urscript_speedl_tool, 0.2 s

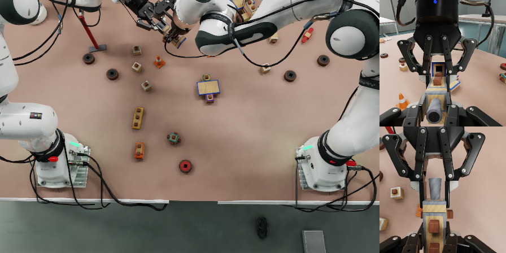R -71 943 694, -31 91 26, 63 0 78, 32. L -107 930 723, 73 35 -59, -63 0 -78, 31. Camera 1123, 0 95 31, 100 0 0

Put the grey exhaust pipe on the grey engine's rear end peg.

speedl(in_tool([-0.076, -0.004, 0.025, -0.01, -0.17, -0.01]), a=5) # right
rq_move(255) # right
speedl(in_tool([-0.004, -0.013, -0.063, 0.06, -0.03, 0.00]), a=5) # left
rq_move(254) # left
